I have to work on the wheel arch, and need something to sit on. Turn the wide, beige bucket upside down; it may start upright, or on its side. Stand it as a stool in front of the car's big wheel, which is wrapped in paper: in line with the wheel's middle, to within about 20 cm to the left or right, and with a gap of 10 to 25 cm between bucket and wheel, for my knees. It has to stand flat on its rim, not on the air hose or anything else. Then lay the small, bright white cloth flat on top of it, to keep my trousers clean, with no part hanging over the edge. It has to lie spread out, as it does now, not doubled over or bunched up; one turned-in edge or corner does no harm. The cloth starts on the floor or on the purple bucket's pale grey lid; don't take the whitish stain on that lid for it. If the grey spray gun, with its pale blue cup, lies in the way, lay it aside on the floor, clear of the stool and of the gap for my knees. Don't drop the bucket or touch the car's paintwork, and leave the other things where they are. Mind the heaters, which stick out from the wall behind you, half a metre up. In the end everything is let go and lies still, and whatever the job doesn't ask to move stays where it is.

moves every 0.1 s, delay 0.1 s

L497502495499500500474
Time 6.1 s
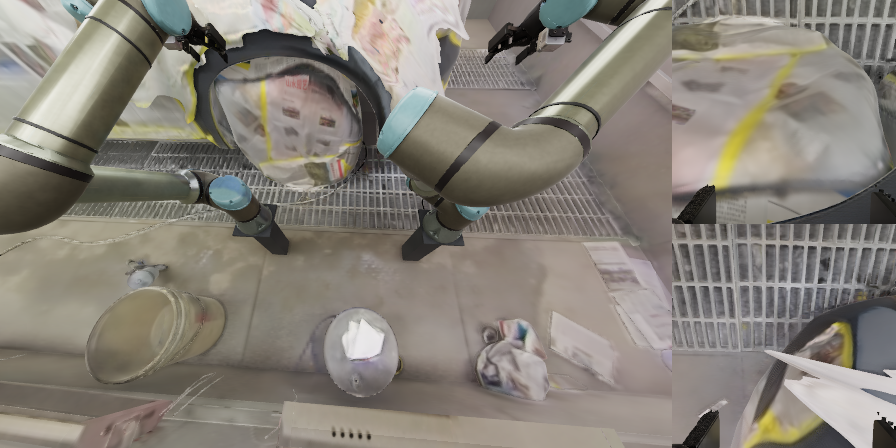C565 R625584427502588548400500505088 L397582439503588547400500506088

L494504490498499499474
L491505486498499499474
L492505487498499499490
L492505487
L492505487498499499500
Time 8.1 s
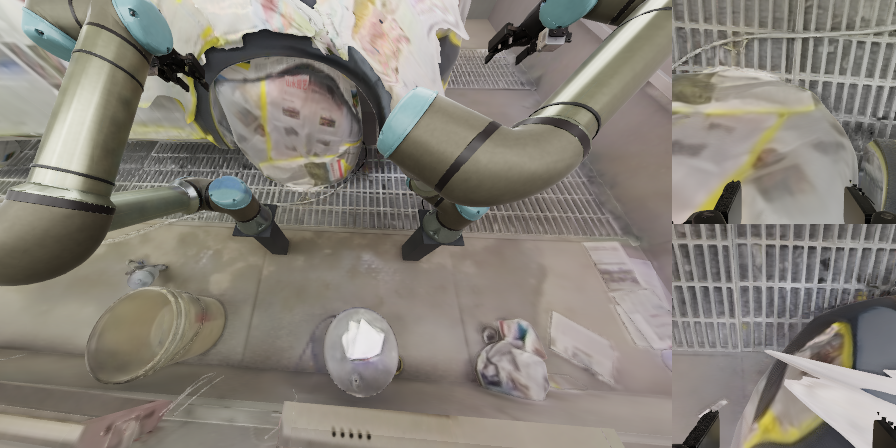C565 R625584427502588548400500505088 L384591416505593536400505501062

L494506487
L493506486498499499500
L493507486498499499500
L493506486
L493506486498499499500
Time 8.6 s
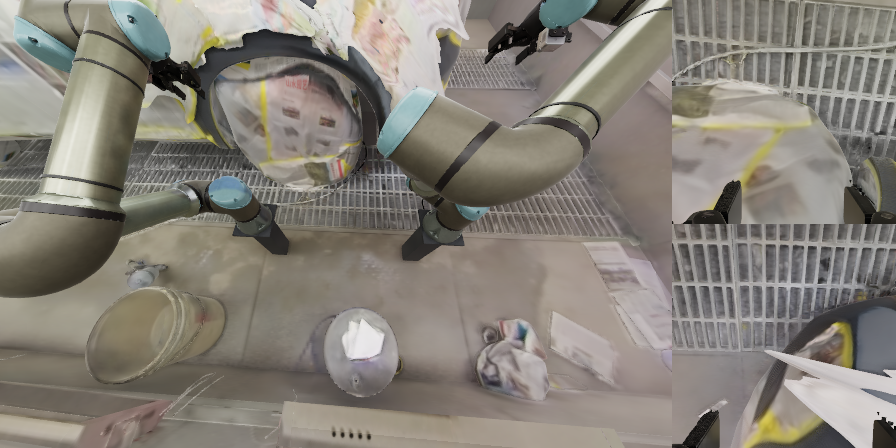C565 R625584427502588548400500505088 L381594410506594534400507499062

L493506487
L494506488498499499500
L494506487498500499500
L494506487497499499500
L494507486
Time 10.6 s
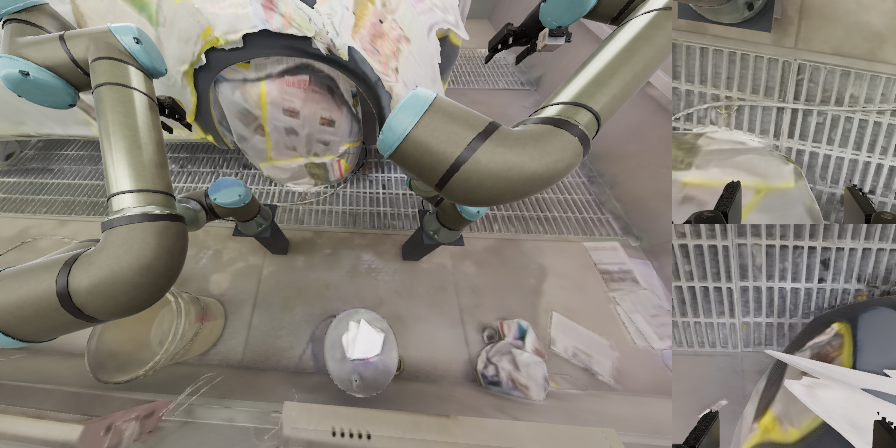C565 R625584427502588547400500505088 L370606386509597523401511493062

L495507486
L495507486498500499500
L495507486
L495507486498499499500
L495507486
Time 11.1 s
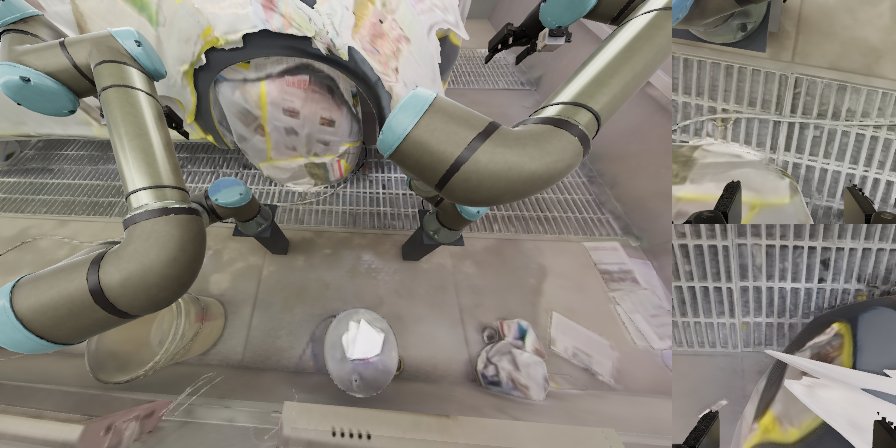C565 R625584427502588547400500505088 L367609379509597521401511492062

L496506487498499500500
L496506487
L495506486498499500500
L495507485
L496507485498499499500
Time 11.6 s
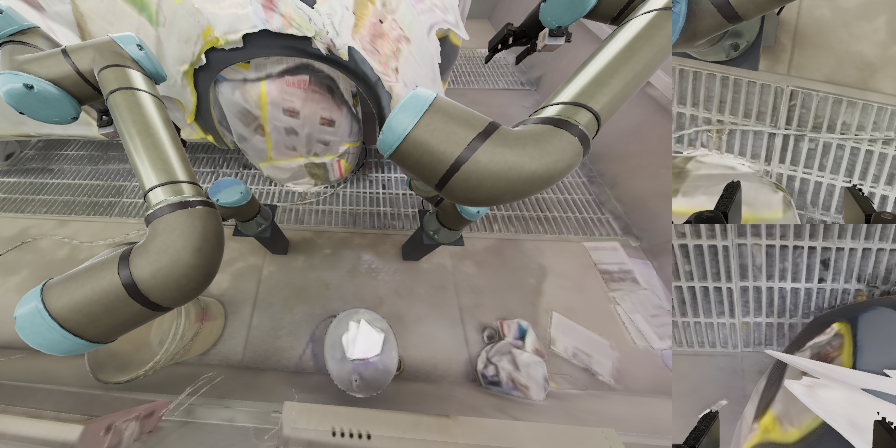C565 R625584427502588548400500505088 L365611373509598519401511490062

L496508486
L495507486498499499500
L495507486
L496506487
L496507487498499500500
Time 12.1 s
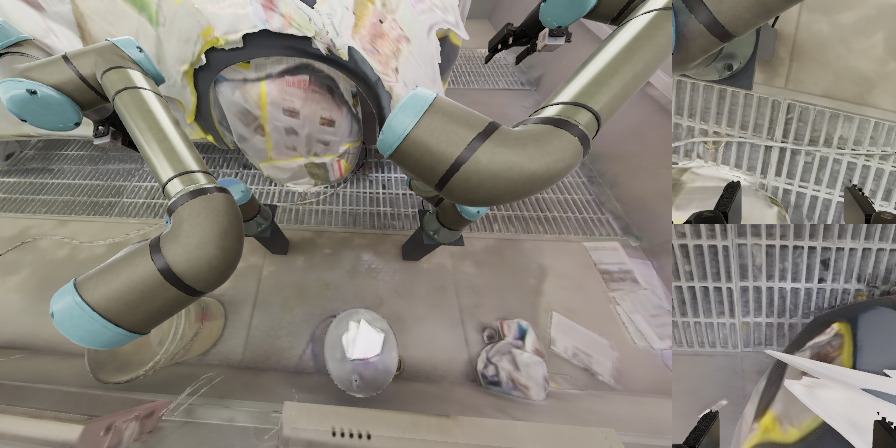C565 R625584427502588547400500505088 L363614367510598516401512488062

L496507487
L495507485
L496507485499499499500
L496507485
L496507486498499499500
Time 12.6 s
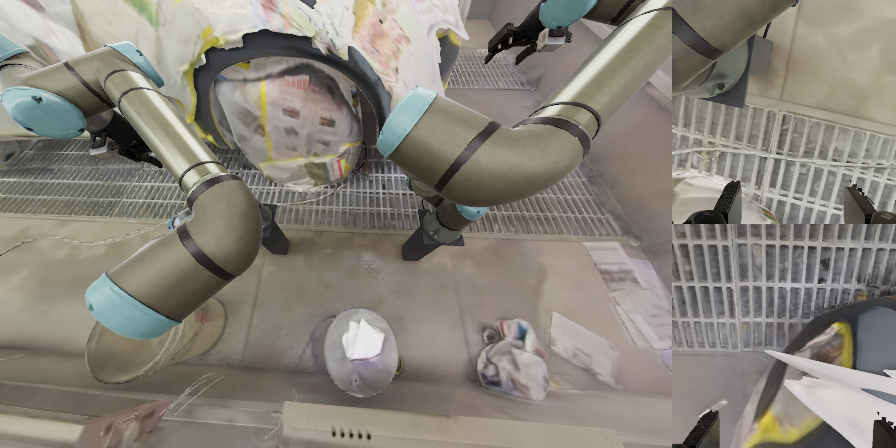C565 R625584427502588547400500505088 L361617360510598515402512487062

L496507485
L496506487
L496507486498499499500
L496506487
L496507485
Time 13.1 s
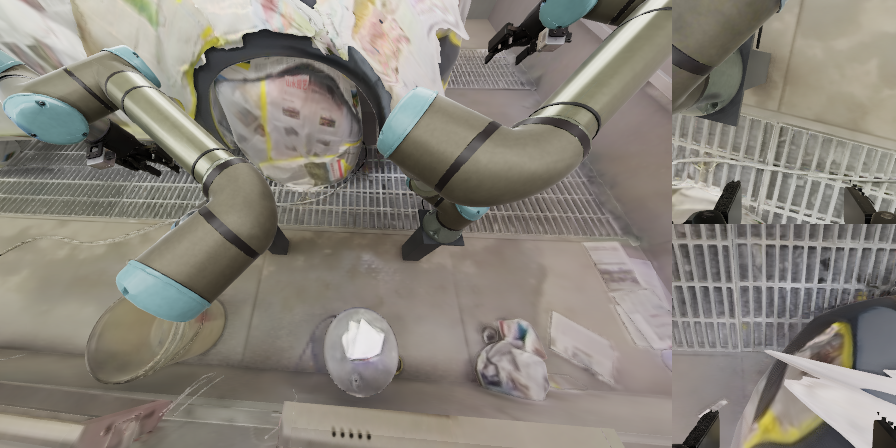C565 R625584427502588547400500505088 L359620354511599513402513485062

L496507485499500500500
L496507485
L495507486498499500500
L495507485
L496506487
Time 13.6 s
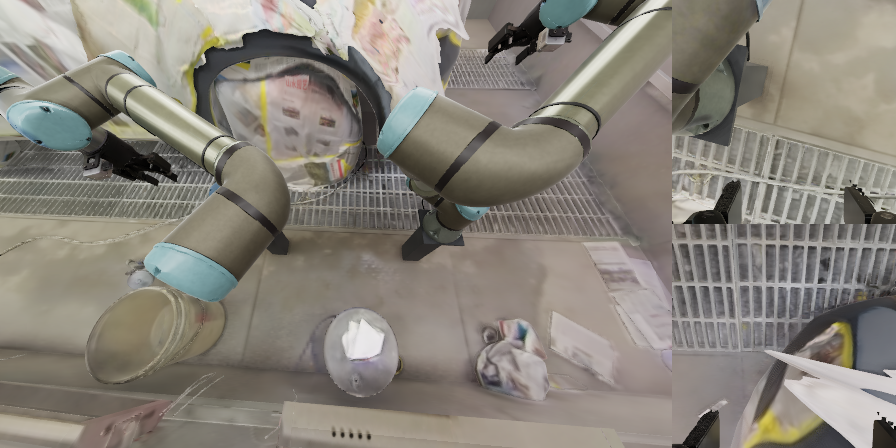C565 R625584427502588547400500505088 L358623347511599511402513484062

L496506487499499500500
L496506487
L496507485
L496506485499500500500
L496507485498499500500
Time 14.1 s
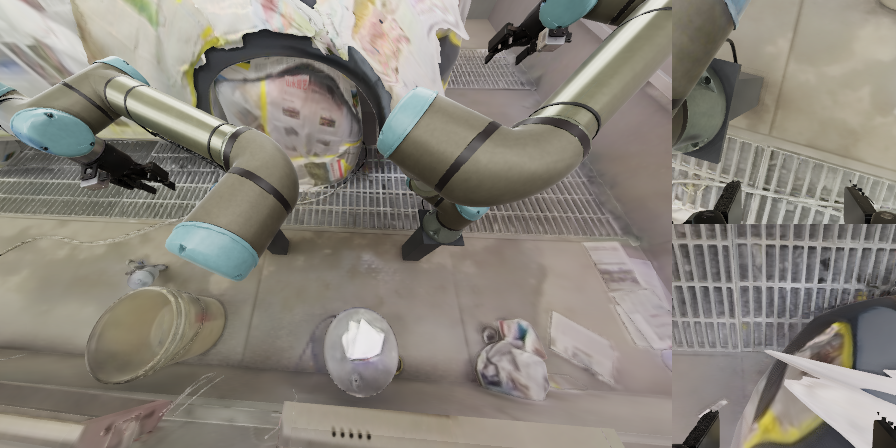C565 R625584427502588547400500505088 L356626341511599509402512483062

L496507485
L496507485
L496505486
L496506487499499500500
L496506486
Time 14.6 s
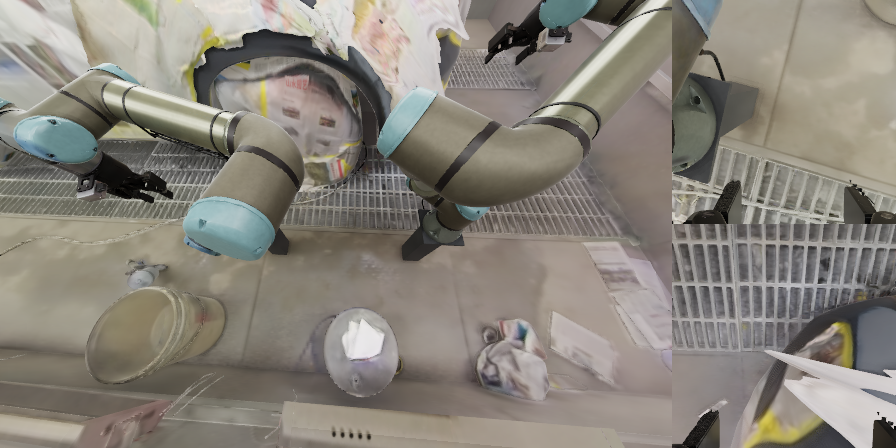C565 R625584427502588547400500505088 L354629334511599508402512481062

L496507485498499500500
L496506485
L497506485
L497506485499499500500
L496506485
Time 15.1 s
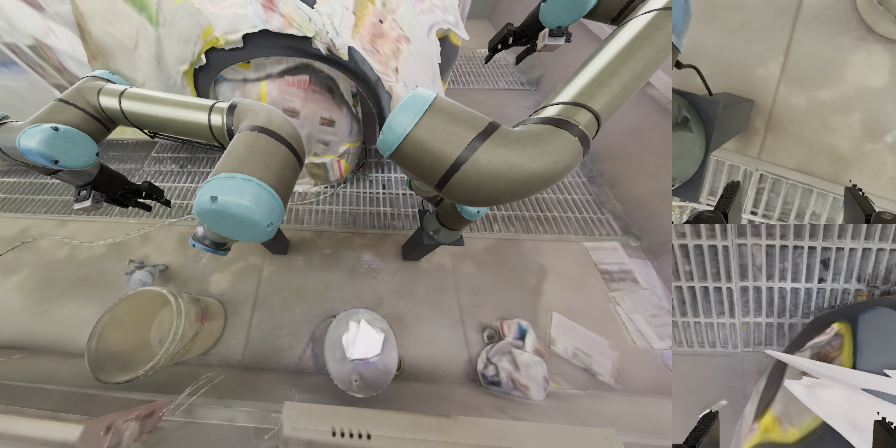C565 R625584427502588547400500505088 L353631328511599506403512480062

L496506486
L496506486
L497506486499499500500
L497506485
L497506484
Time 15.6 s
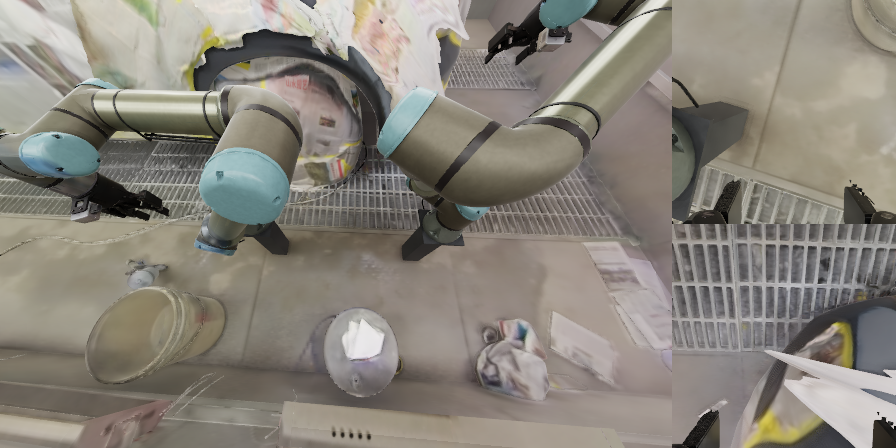C565 R625584427502588547400500505088 L351634321511599505403511479062

L496506484499500500500
L496506485
L496506485498499500500
L497506486
L497506486
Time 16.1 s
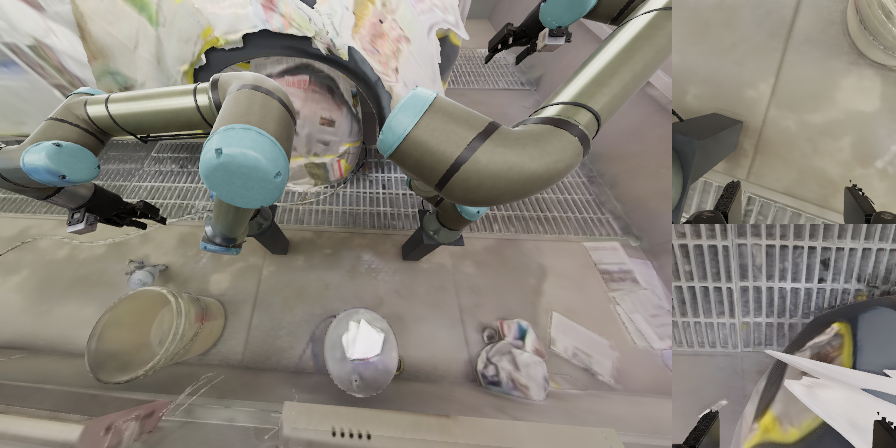C565 R625584427502588548400500505088 L350636314510599504403511477062

L497506486
L497506485
L497506484499499500500
L497506484
L497506484
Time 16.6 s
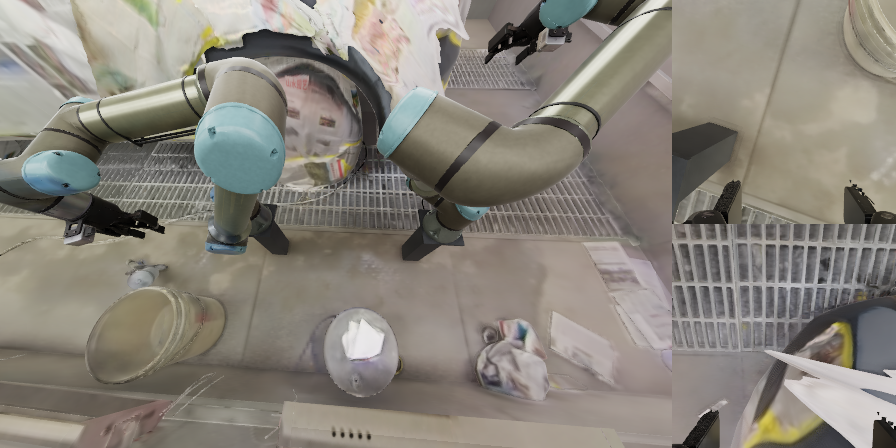C565 R625584427502588548400500505088 L349639308510599503403511476062

L497506485
L497505486499499500500
L496504486
L496504485
L496505484
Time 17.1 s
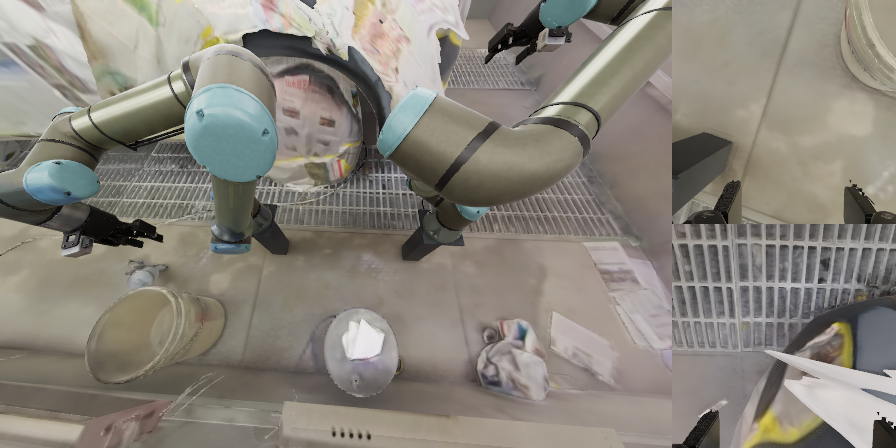C565 R625584427502588548400500505088 L348642301511599502404511475062

L496505484499499501500
L496504484
L496504484
L497505484
L496504486
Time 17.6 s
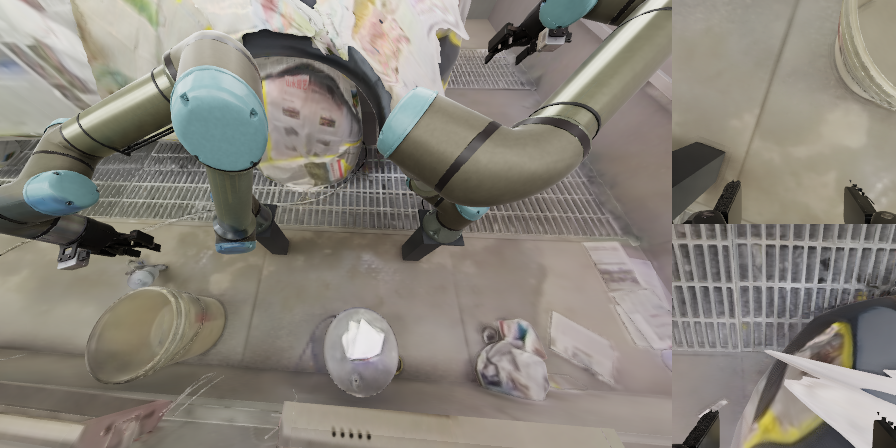C565 R625584427502588548400500505088 L346644294510599501404510474062

L496504486499499501500
L496504485
L497505484
L497505484
L496504484500499501500
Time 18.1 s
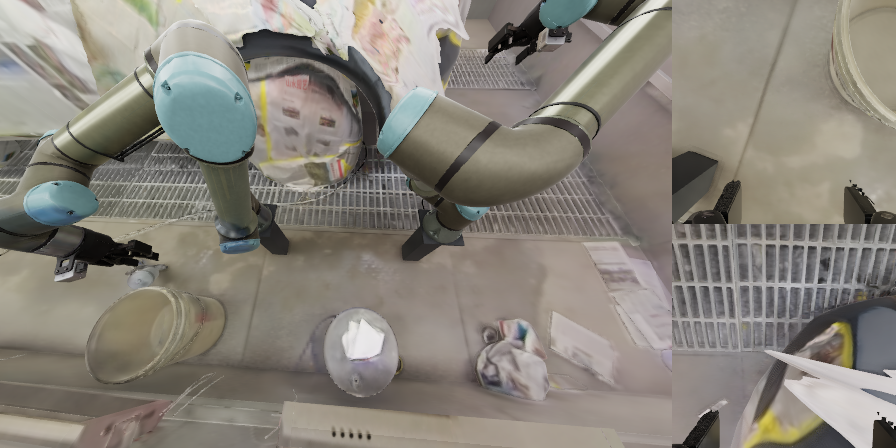C565 R625584427502588548400500505088 L345646288509600501404509473062

L496504484
L496505484
L496504486
L496504485499499501500
L497504485
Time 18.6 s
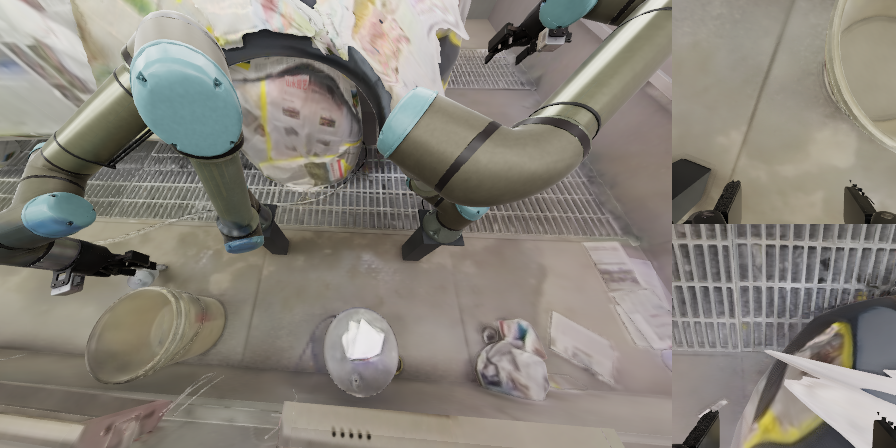C565 R625584427502588548400500505088 L344649281509600501404509472062

L497505484
L497505484
L496505484500499501500
L496504484
L496504484
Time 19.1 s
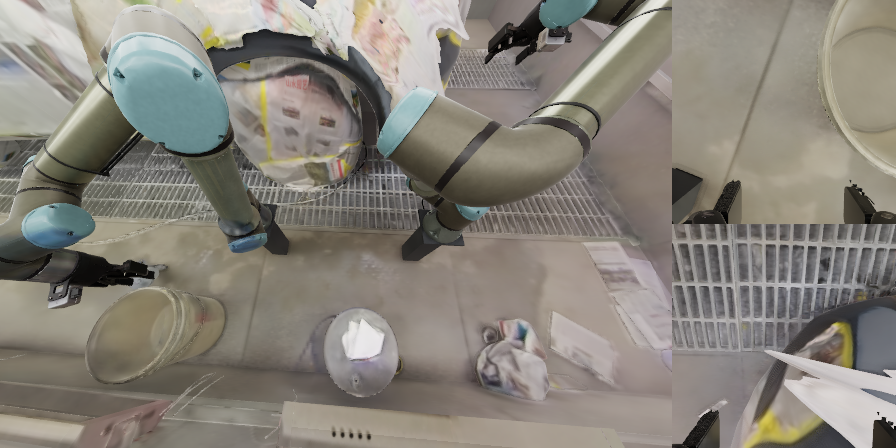C565 R625584427502588548400500505088 L343651274508600500405507471062

L496504485
L496505485500499501500
L497505485
L497505484
L496505484500499501500
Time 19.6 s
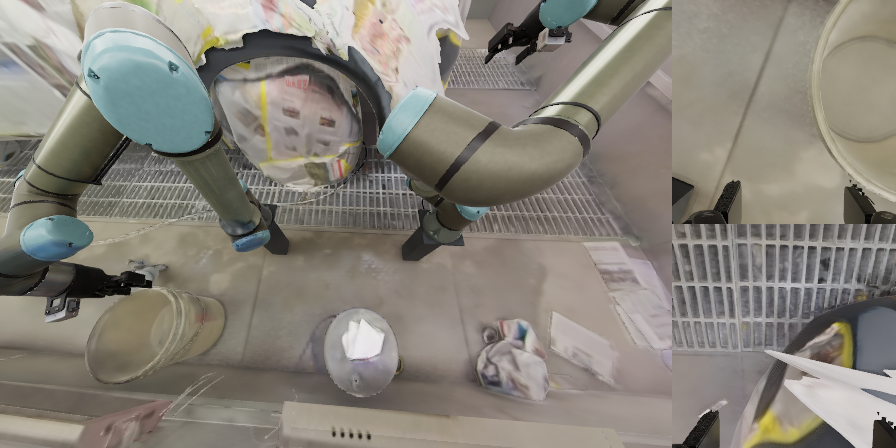C565 R625584427502588548400500505088 L342653267507600501405507470062

L496505484
L496505485500499501500
L497505485500499501500
L497505486
L497506486501499502500
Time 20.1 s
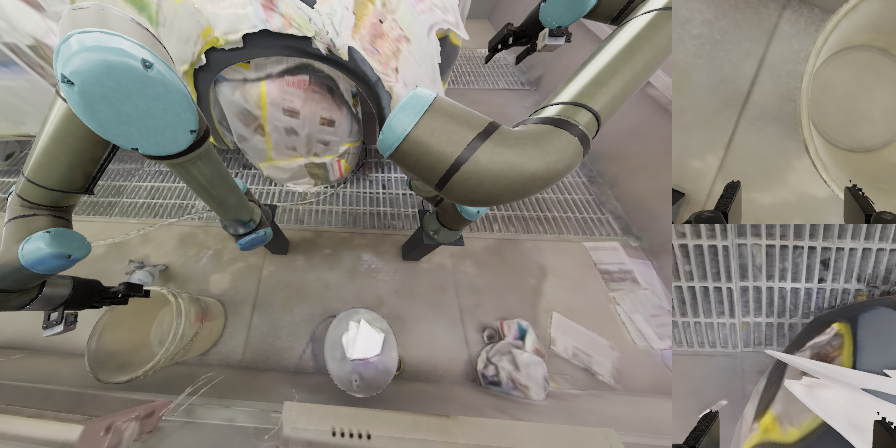C565 R625584427502588548400500505088 L340656260506600501405506468062

L496506485
L496507485501499502500
L496506486
L497506487501498502500
L497505488
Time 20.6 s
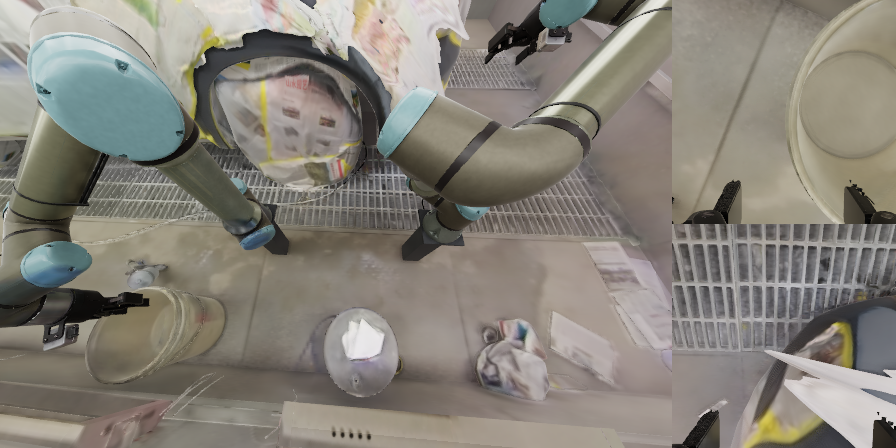C565 R625584427502588548400500505088 L339659254504600502406504467062

L498505489
L497504491
L498504491501499501500
L497503492
L498503493
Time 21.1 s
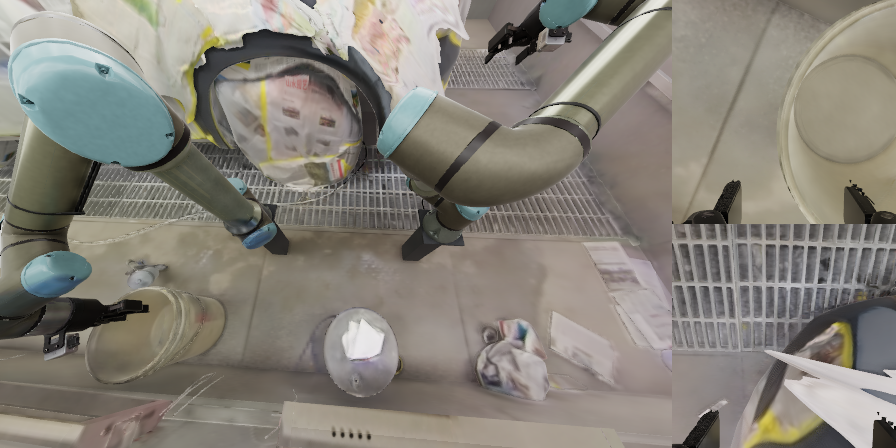C565 R625584427502588548400500505088 L339661250502600503406503465062

L498503495
L499504496500500502500
L498504496
L499504497501499502500
L499504497
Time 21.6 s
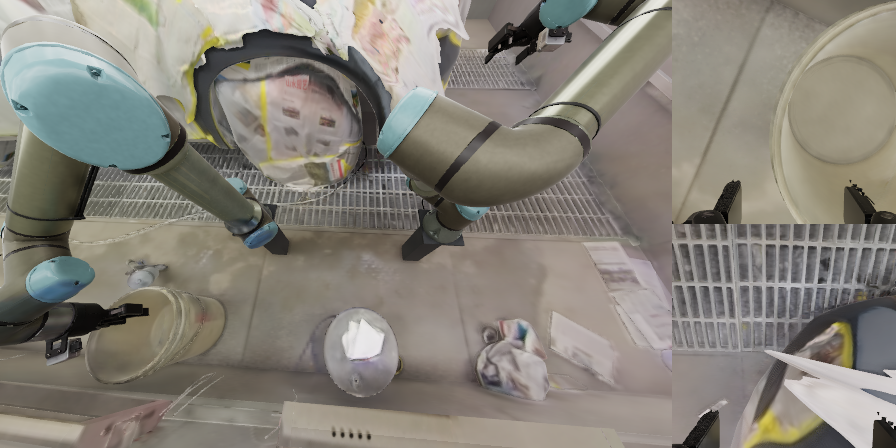C565 R625584427502588548400500505088 L338663248500600504406502465062

L499503497
L498503497501500501500
L499503497
L499502497
L499502498
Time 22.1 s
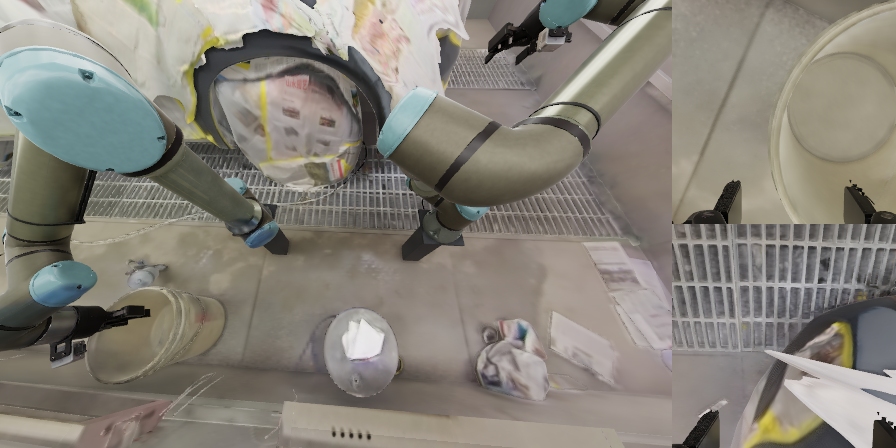C565 R625584427502588548400500505088 L338664247499600506407501464062

L499502498500499501500
L499502498
L499503498
L499503498
L499503498501500500500
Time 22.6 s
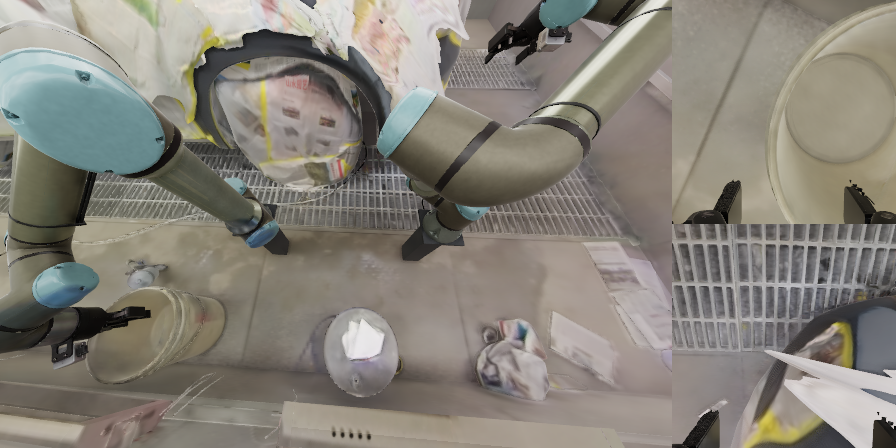C565 R625584427502588548400500505088 L338665247498600506407501463062

L499502498
L499502498501500501500
L499502498
L499501498
hold
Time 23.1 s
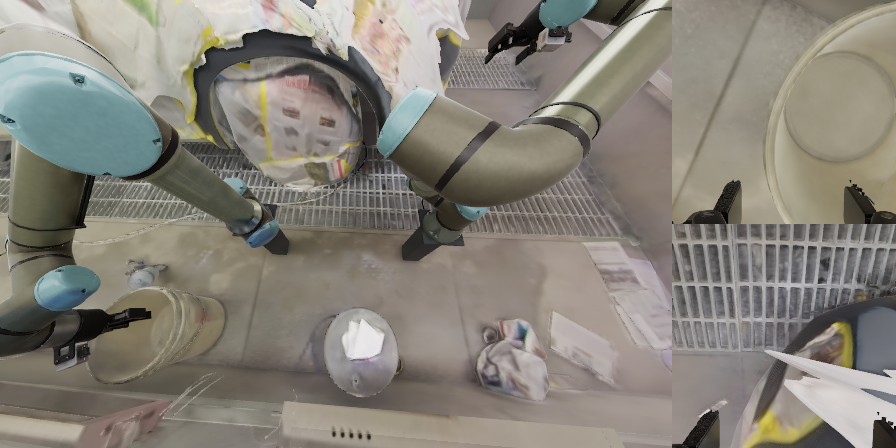C565 R625584427502588548400500505088 L338666246498600507407500463062

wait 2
L501506500
L503511501
L505516502
L506516503
L506516503
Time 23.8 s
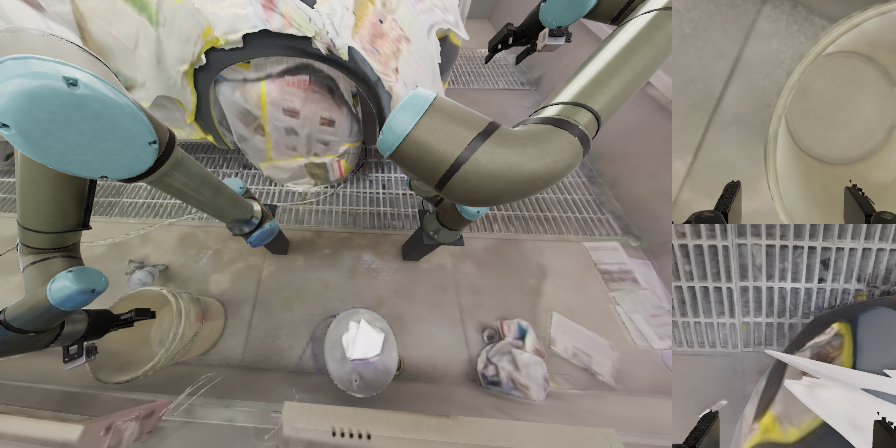C565 R625584427502588548400500505088 L338670246497600507407500463062

L506516503
L504512501
L503512501
L502513502
L503517503
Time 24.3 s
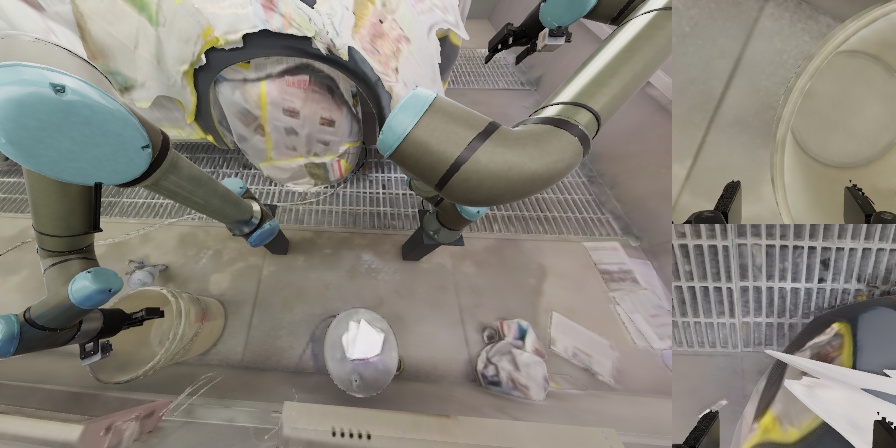C565 R625584427502588548400500505088 L340676247497600507407500463062

L503517503
L503517502
L503517502
L503512502
L502512502
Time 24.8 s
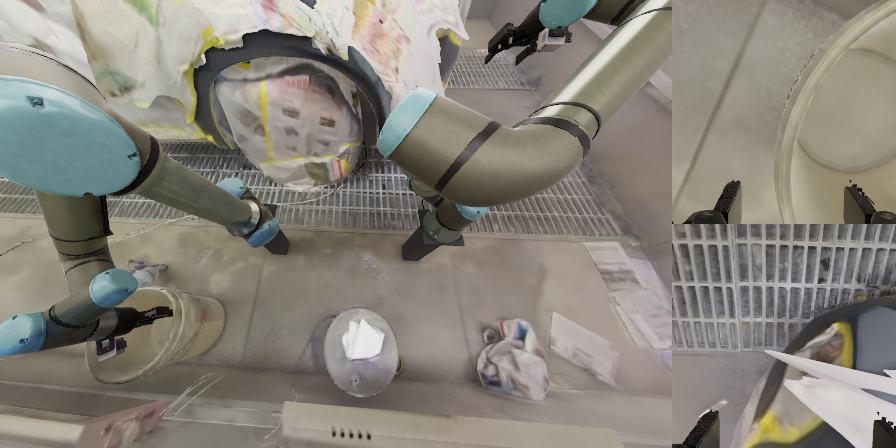C565 R625584427502588548400500505088 L341683247497600507407500463062

L502513502
L502517502
L502516502
L502515502
L501514502
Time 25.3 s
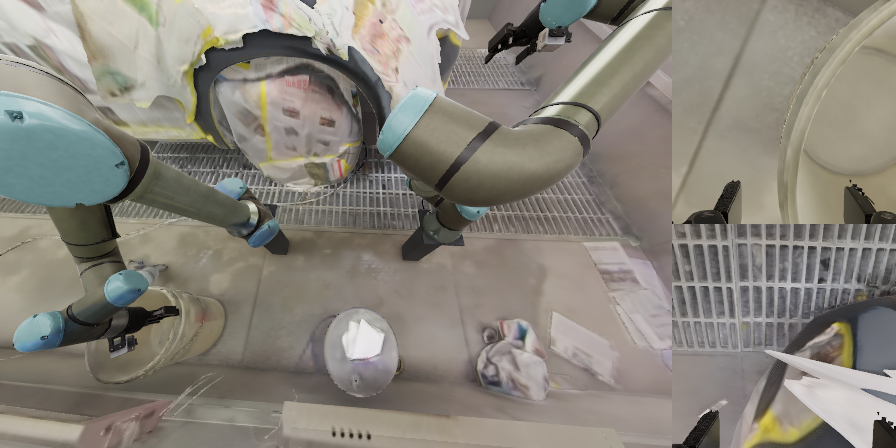C565 R625584427502588548400500505088 L342689248497600507407500463062

L501511502
L501510501
L501510502
L501510502
L501509502
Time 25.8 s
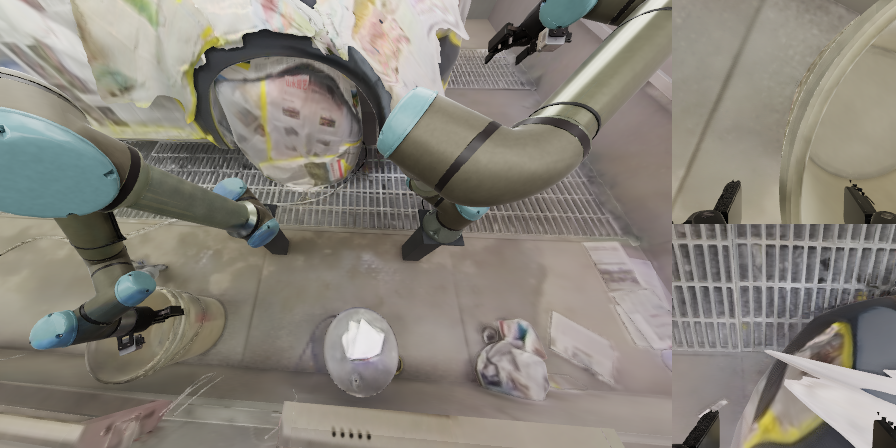C565 R625584427502588548400500505088 L342694248497600507407500463062

L500508501
L500507501
L500506501
L500506502
L500506502
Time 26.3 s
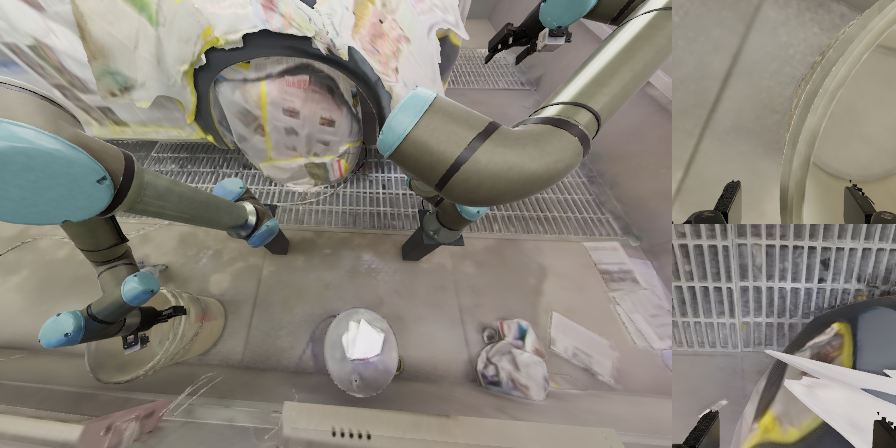C565 R625584427502588548400500505088 L342697248497600507407500463062

L501505502
L501504501
L501504501
L500504501
L500504501
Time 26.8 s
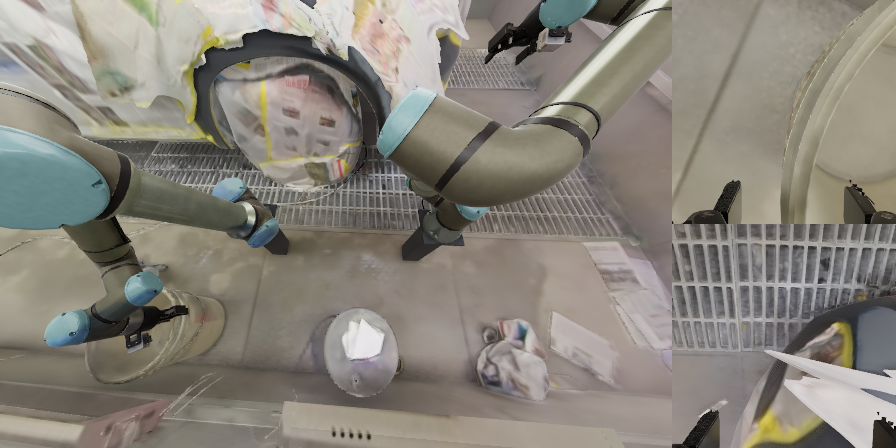C565 R625584427502588548400500505088 L342699249497600507407500463062

L500504501
L500504501
L500503501
L501503501
L501503502
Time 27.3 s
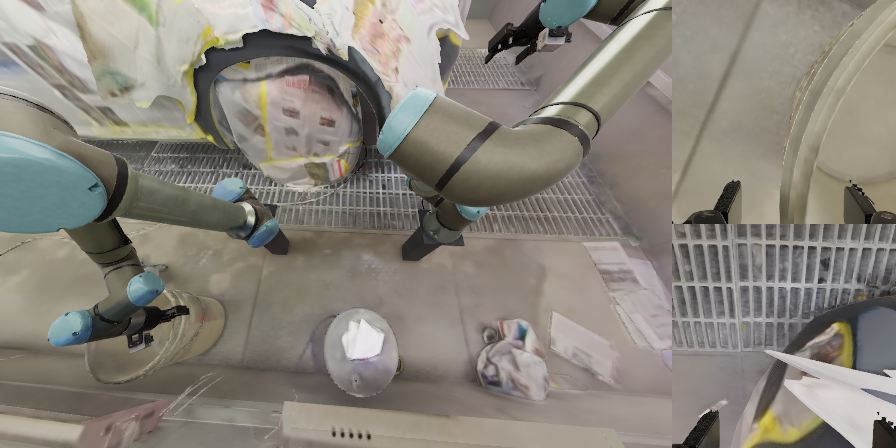C565 R625584427502588548400500505088 L342700249497600507407500463062

L501504502
L500504501
L500504501
L500502501
hold
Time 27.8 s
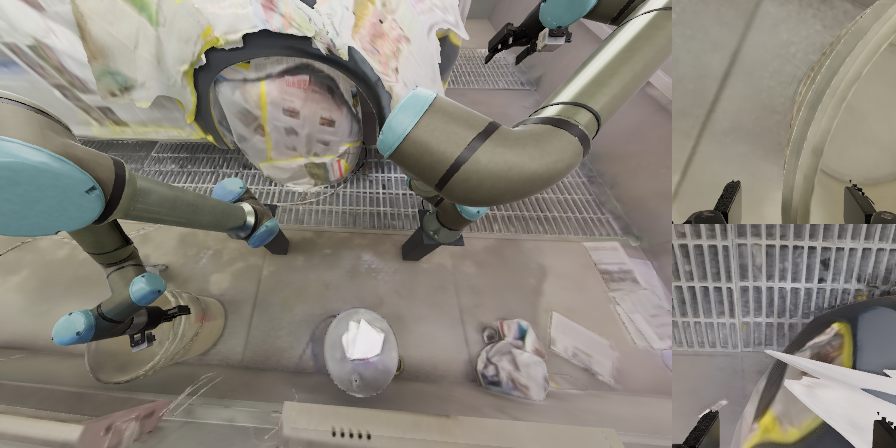C565 R625584427502588548400500505088 L342702249497600507407500463062

hold
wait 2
L500501501500499500460
L500501501500500500460
L500500500500500500460
L500500500500500500460
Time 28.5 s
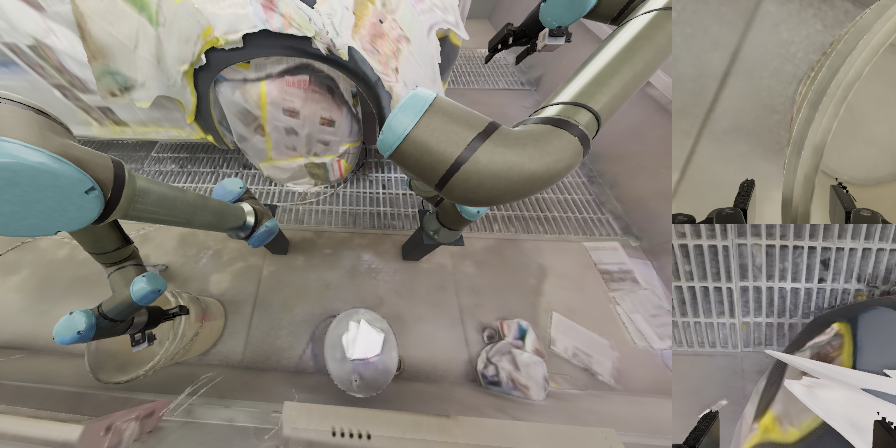C565 R625584427502588548400500505088 L342702249497600507407500463038

L500500500500500500471
L500500499500500500478
L500500500500500500488
L500500500500500500489
L500500500500499500489
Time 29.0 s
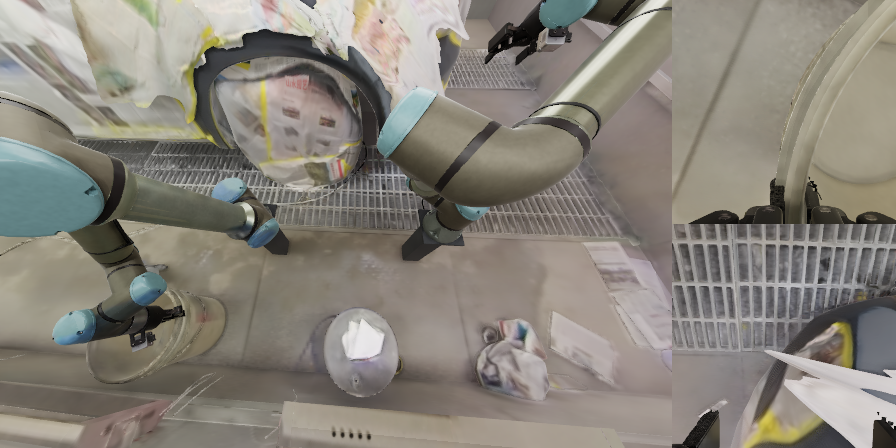C565 R625584427502588548400500505088 L342702249497600507407500463012

hold
hold
hold
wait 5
L502491500501500498490
L503482501502500495490
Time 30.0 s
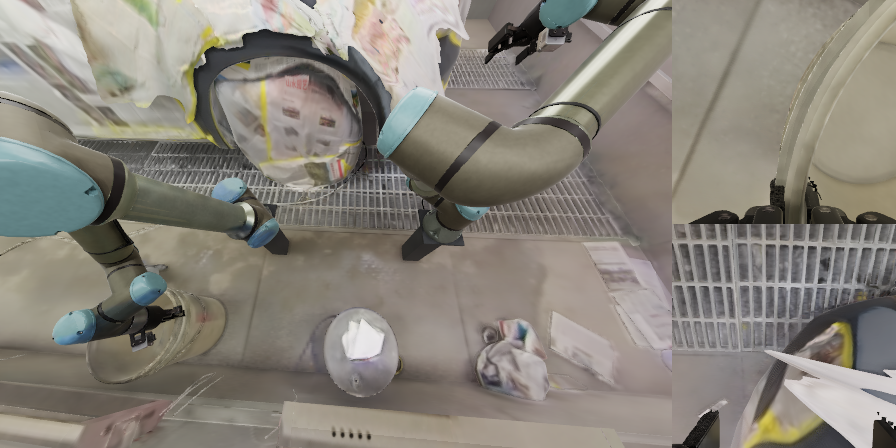C565 R625584427502588548400500505088 L342702249498600507407500463012

L506469504504499491490
L508463506505498489490
L515457509506497486490
L520455511506497485490
L526457513507497483490
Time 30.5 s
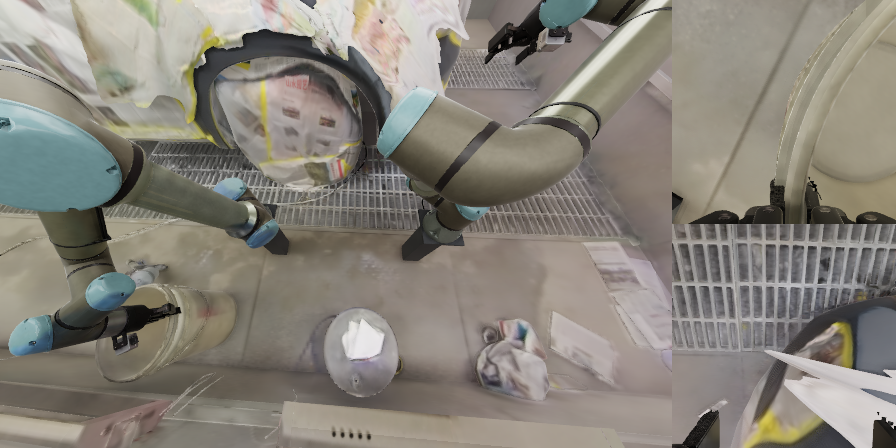C565 R625584427502588548400500505088 L348688252515598515410519461012

L529460514507497484490
L523473510505498488490
L516482507503499493490
L511490504502499496490
L511489504502499496490
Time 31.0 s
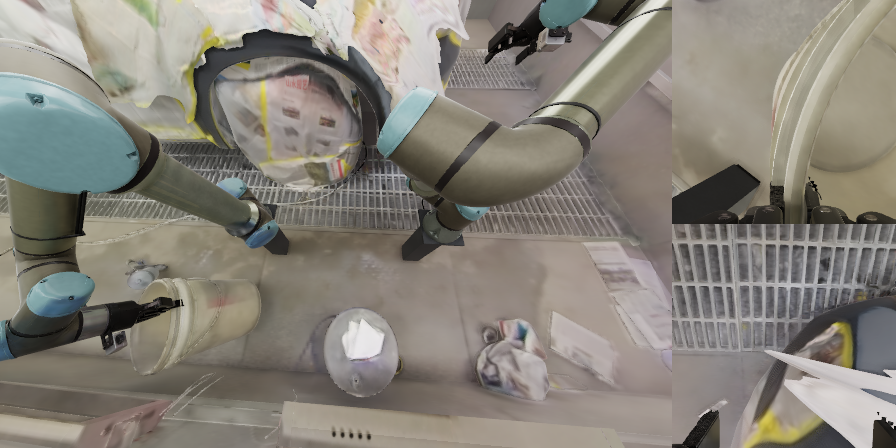C565 R625584427502588548400500505088 L359675258533591524418541460012

L512490504502498496490
L512490504502499495490
L511491503502499496490
L511492502502499497490
L511493502502499498490
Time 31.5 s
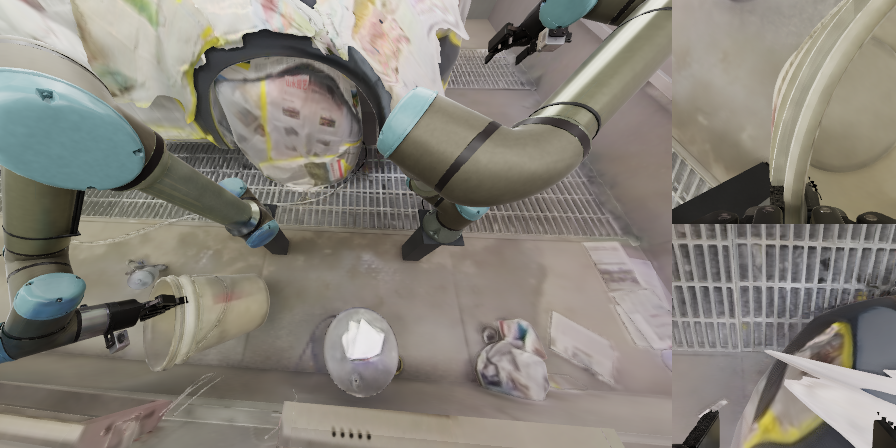C565 R625584427502588548400500505088 L365672260540587528422549461012

L513493503502499497490
L514494503501499497490
L514494503501498497490
L515494503501499497490
L515494504502499497490
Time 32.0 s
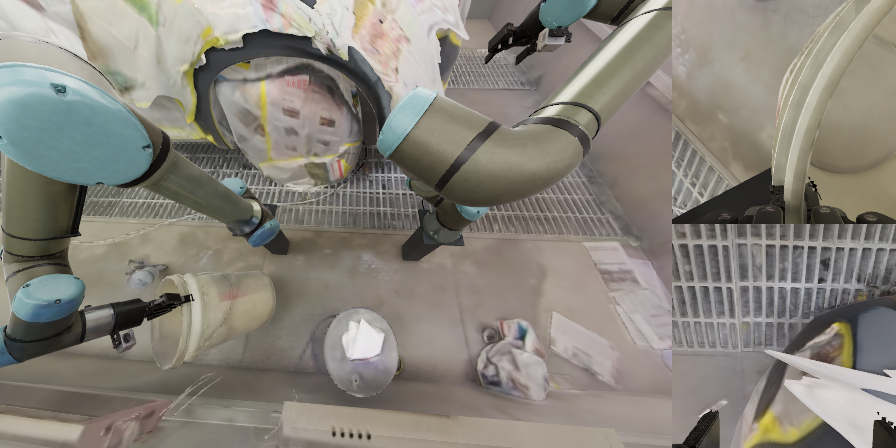C565 R625584427502588548400500505088 L372669261544584532425553460012

L515494504502499497490
L515496504502499498490
L515497503501499498490
L515497502
L515497503501499499490
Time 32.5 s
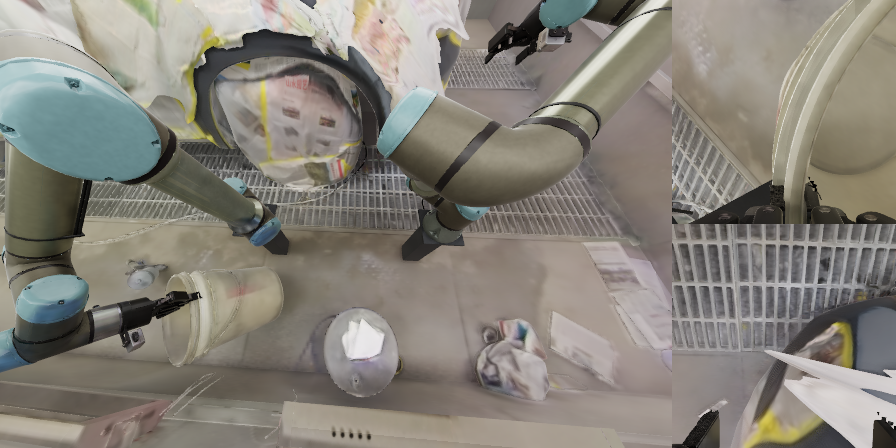C565 R625584427502588548400500505088 L379668263547581535429558460012

L516497503501499499490
L516497503501498498490
L516497502
L515497503501499499490
L510498502
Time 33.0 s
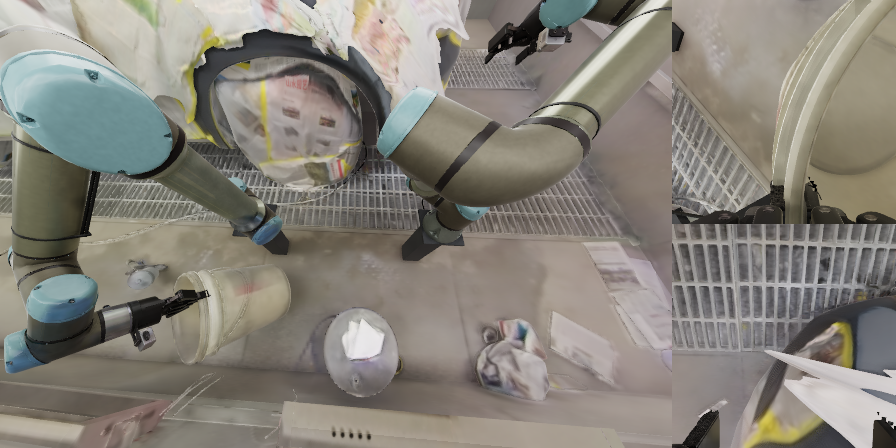C565 R625584427502588548400500505088 L386667264548580537431560459012

L510498502
L512499501500499500490
L516499502
L515499502
L515499502499499501490
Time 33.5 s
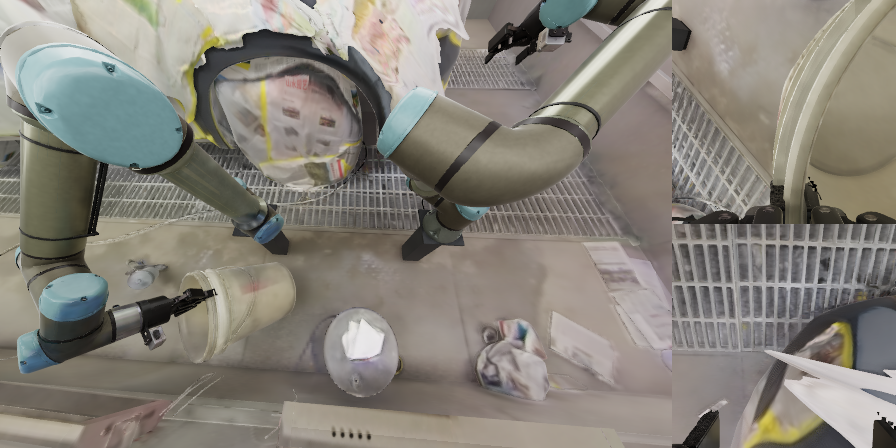C565 R625584427502588548400500505088 L392667265548579538432561459012

L515499502
L516499502500498500490
L516499502
L510499501
L510499502
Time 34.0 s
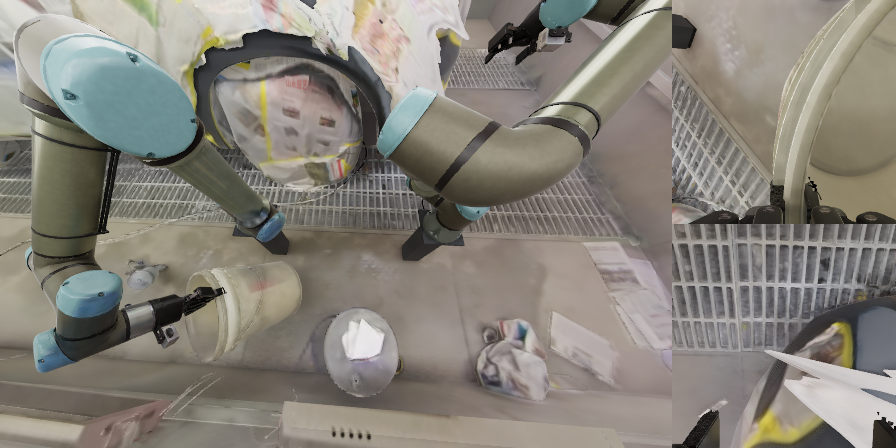C565 R625584427502588548400500505088 L400667266547579539433561458012

L511499502
L516499502499499501490
L515499502
L515499502
L515499503500499500490
